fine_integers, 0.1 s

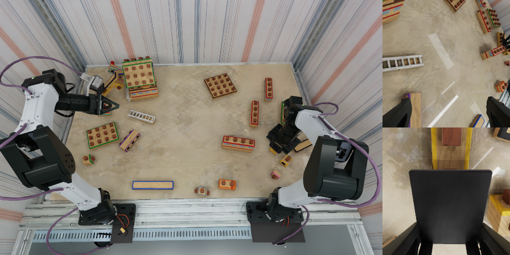R 242 -352 50, 0 -1 -100, -78 -63 0, 51. L 340 279 216, 29 -76 -58, -49 -64 59, 69. Camera -113 -6 845, 49 0 -87, -2 -100 -1
24203,-35180,5003,28304,-13512,102,5121,34003,27907,21648,22205,-4350,6166,6883

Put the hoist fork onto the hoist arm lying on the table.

24079,-35277,4845,28240,-13687,82,1024,34004,27907,21653,22205,-4353,6168,6952
